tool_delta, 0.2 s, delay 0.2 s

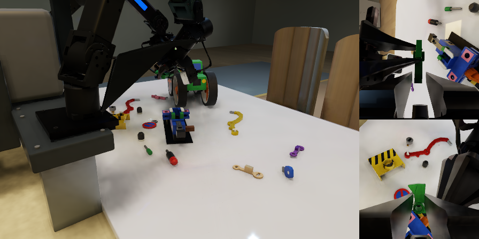R -59 178 867, -49 71 51, 58 -18 80, 14. L -33 190 889, 30 48 -82, -33 86 39, 21. Camera 383, 0 37 93, 100 0 0

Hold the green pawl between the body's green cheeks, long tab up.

R500500500500500500486 L498500499501499500479
